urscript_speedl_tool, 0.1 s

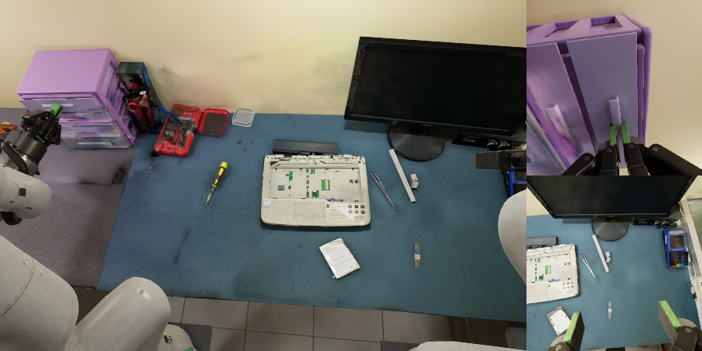R 385 571 320, 5 87 49, 100 -2 -6, 88. L -632 754 641, 29 0 96, 0 -100 0, 7. Camera 983, -6 88 47, 100 7 0

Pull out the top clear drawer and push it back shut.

speedl(in_tool([0.000, 0.000, 0.000, 0.00, 0.00, 0.00]), a=5) # right
rq_move(0) # right
speedl(in_tool([0.001, -0.001, -0.006, 0.00, 0.00, 0.00]), a=5) # left
rq_move(170) # left
